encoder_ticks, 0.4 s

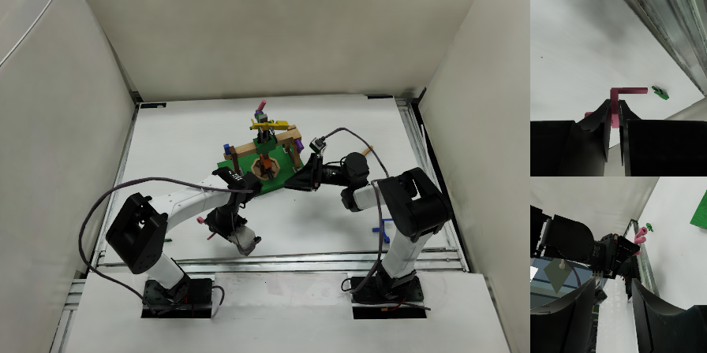R joints 20 102 35 72 -62 74, 269 -28 188, 13 99 4, 35 -1 -94, 36. L joints -45 90 60 -76 -1 85, 167 195 95, -16 20 -97, -75 61 25, 8. Camera -191 23 964, 53 2 -85, -1 -100 -3
2273,3208,2442,2870,1341,2893,36,1537,3070,2732,1188,2034,3015,8

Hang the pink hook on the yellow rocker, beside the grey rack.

2358,3269,2492,2867,1347,2967,36,1411,3021,2791,1193,1969,3103,0
